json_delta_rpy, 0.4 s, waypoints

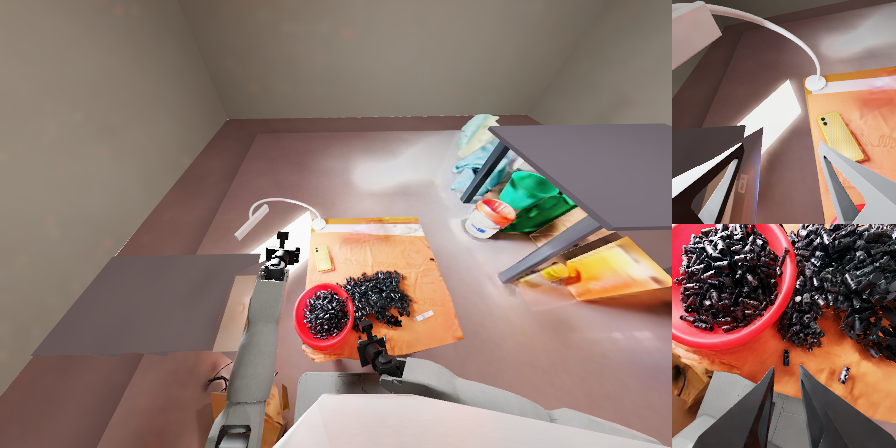R 275 -47 76, 48 20 -86, 31 -95 -5, 29. L 607 289 224, 81 9 -58, 1 -99 -15, 89. Base. Camera 160 60 938, 64 1 -77, 0 -100 0

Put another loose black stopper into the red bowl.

{"right": {"position": {"x": 6.9, "y": -3.7, "z": -12.8}, "rotation": {"roll": -0.2, "pitch": -1.1, "yaw": -3.3}, "grip": 0.31}, "base": {"forward": 0.0, "left": -0.1, "turn_left": 0.0}}
